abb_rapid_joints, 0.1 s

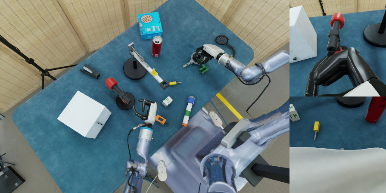R joints 31 -78 21 -113 -20 75 -30, 408 -279 94, 37 69 -62, 88 -47 0, 29, tips -23 94 113, -43 116 139, -31 76 72, -48 78 65, -63 79 55. L joints -33 -84 -12 -84 115 47 91, 425 156 122, 83 21 -51, 14 -98 -17, 38, tips 11 92 118, 31 122 140, 29 79 84, 44 75 72, 59 76 62. Camera 242 261 920, 22 -19 -96, -65 -76 0
T_ROB_R: MoveAbsJ [30.9,-78.2,21.0,-113.1,-19.5,75.2,-29.5], vmax, fine, tool0;
T_ROB_R: g_MoveTo 29.4;
T_ROB_R: Set_thumb [-22.8,94.0,112.8];
T_ROB_R: Set_index [-42.5,116.1,138.5];
T_ROB_R: Set_middle [-30.5,76.3,72.2];
T_ROB_R: Set_ring [-47.6,78.1,65.2];
T_ROB_R: Set_little [-62.7,79.4,54.7];
T_ROB_L: MoveAbsJ [-33.3,-84.3,-11.8,-84.3,114.9,47.2,91.3], vmax, fine, tool0;
T_ROB_L: g_MoveTo 37.7;
T_ROB_L: Set_thumb [11.1,92.0,117.9];
T_ROB_L: Set_index [30.9,121.7,140.4];
T_ROB_L: Set_middle [28.5,79.2,83.7];
T_ROB_L: Set_ring [43.7,74.6,72.3];
T_ROB_L: Set_little [58.9,76.4,61.9];

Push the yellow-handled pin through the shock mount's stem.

T_ROB_R: g_MoveTo 35.7;
T_ROB_R: Set_index [-42.5,115.9,138.4];
T_ROB_L: MoveAbsJ [-31.2,-86.4,-17.0,-92.9,103.6,40.3,92.0], vmax, fine, tool0;
T_ROB_L: g_MoveTo 45.6;
T_ROB_L: Set_thumb [10.9,92.5,117.2];
T_ROB_L: Set_index [30.8,121.0,140.3];
